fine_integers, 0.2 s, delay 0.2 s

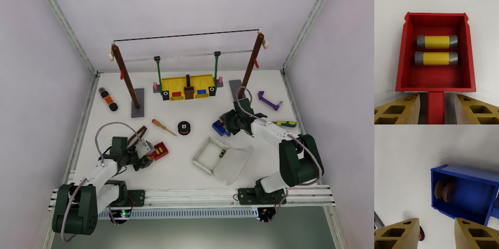R 333 -164 75, 45 37 -81, -64 -50 -58, 30. L 188 198 16, 34 -59 -73, -86 -52 2, 31. Camera -172 10 950, 50 0 -87, -1 -100 -1
33345,-16427,7476,-22975,11121,-3408,2955,18789,19771,1627,22817,-12728,8848,3135

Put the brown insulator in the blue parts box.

34437,-16199,7795,-23361,10270,-3782,2972,18795,19785,1629,22826,-12723,8855,3222
